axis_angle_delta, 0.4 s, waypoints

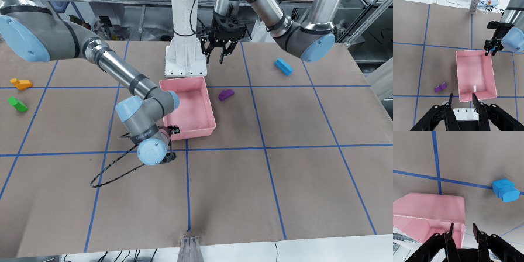R 527 -106 102, -62 1 -79, 12 -99 -11, 52. L 330 111 309, 13 -7 -99, 5 -100 8, 52. Camera 861 -12 789, -42 6 -91, 5 100 5

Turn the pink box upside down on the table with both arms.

right position: -1.0 -0.1 -1.4; gripper: 5.3
left position: 0.0 0.0 0.0; rotation: 0.22 0.09 0.97 0.1; gripper: 5.3
